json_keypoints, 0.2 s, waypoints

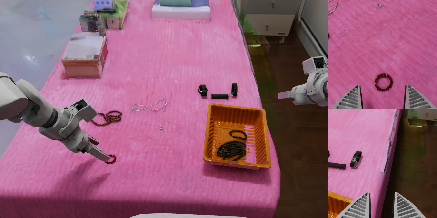R 712 -358 153, 70 12 -71, 18 -98 1, 36. L 510 266 75, 29 -34 -90, -77 -64 -1, 69. Camera -57 21 805, 72 5 -69, 5 -100 -2
{"right": {"points": [628.4, -372.2, 237.8, 707.4, -330.6, 153.0, 717.1, -385.2, 153.4]}, "left": {"points": [475.5, 306.5, 183.0, 475.9, 237.7, 75.1, 544.0, 294.5, 75.6]}}

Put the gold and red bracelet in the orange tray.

{"right": {"points": [628.5, -372.2, 237.8, 707.2, -329.4, 152.8, 717.3, -386.3, 153.2]}, "left": {"points": [478.8, 302.6, 171.4, 481.5, 236.1, 63.7, 543.4, 287.7, 63.5]}}
